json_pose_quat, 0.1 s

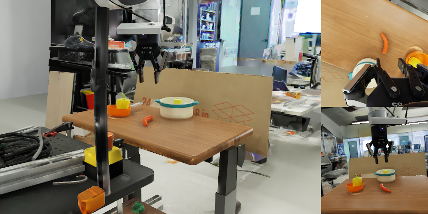R 538 -51 142, 3 -1 -100, -46 89 -2, 45. Camera -116 -754 273, 69 69 -23, 71 -71 0
{"arm": {"position": [0.538, -0.051, 0.142], "rotation": [0.012, -0.235, 0.972, -0.006], "gripper": 0.045}}

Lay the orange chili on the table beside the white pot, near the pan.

{"arm": {"position": [0.526, -0.048, 0.144], "rotation": [0.002, -0.235, 0.972, 0.001]}}
